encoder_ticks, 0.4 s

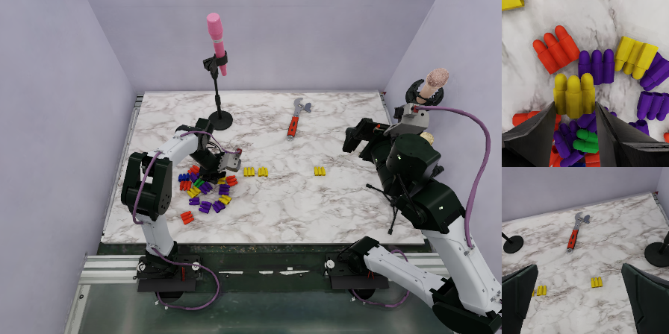R joints 33 45 73 -38 35 17, 242 -251 403, 99 -4 -15, -7 -98 -18, 87. L joints -16 107 74 -56 30 83, 308 160 54, -11 -49 -87, -98 17 3, 38. Camera -174 46 947, 51 -1 -86, -1 -100 0
2428,2564,2874,1612,2447,2246,87,1861,3261,2891,1411,2394,2991,38

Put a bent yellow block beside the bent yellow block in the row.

2428,2564,2874,1612,2447,2246,87,1864,3238,2899,1392,2392,2993,21
